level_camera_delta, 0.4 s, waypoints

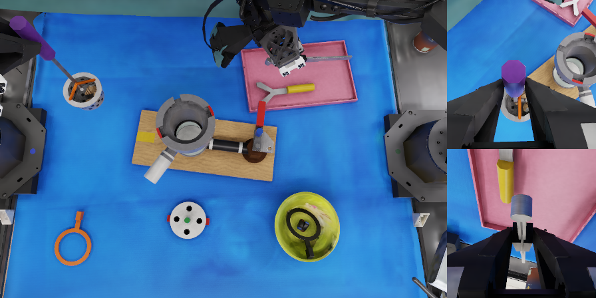R 160 569 316, 49 86 -8, -21 21 96, 15. L -203 296 178, 50 71 49, 70 0 -71, 16. Camera 668, 3 98 21, 100 -3 0

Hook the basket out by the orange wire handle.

R504531536518507482485 L500500500500500500484
